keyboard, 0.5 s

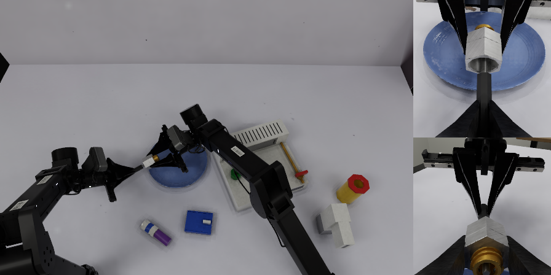R -169 802 407, -88 22 -42, -43 -1 90, 34. L -235 814 374, 81 46 37, 43 -3 -90, 13. Camera 877, 0 85 52, 100 1 0

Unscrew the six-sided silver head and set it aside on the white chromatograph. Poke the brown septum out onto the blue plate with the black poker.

R> x12 L> f1 s2 k1 x12
